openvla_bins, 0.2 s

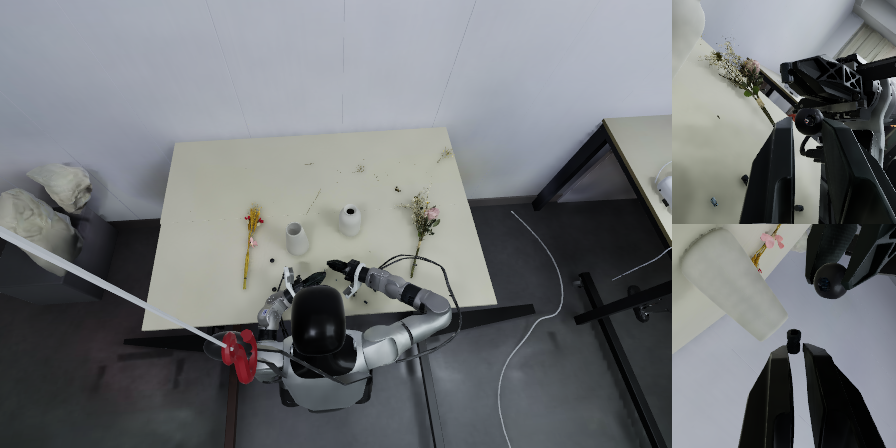R -16 123 1087, -89 -25 39, -44 22 -87, 6. L -45 163 1088, 84 -54 3, 26 35 -90, 14. Camera 1160, 0 -46 -89

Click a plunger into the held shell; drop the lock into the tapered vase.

125 134 128 131 120 131 0 128 128 128 128 128 128 0
